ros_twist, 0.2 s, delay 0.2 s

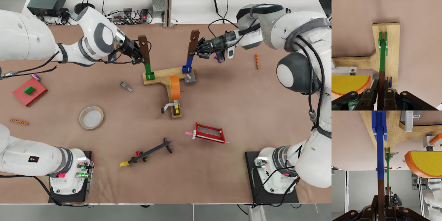R 560 -118 203, -16 95 -25, -99 -17 -1, 10. L 510 141 209, 6 -53 -84, 99 14 -2, 11. Camera -53 19 934, 35 1 -94, 0 -100 -1

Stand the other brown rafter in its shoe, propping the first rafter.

right_twist: {linear: {x: 0.000, y: 0.000, z: 0.000}, angular: {x: 0.00, y: 0.00, z: 0.00}}
right_gripper: {position: 0.000}
left_twist: {linear: {x: -0.002, y: -0.001, z: -0.023}, angular: {x: 0.00, y: 0.00, z: 0.00}}
left_gripper: {position: 0.000}
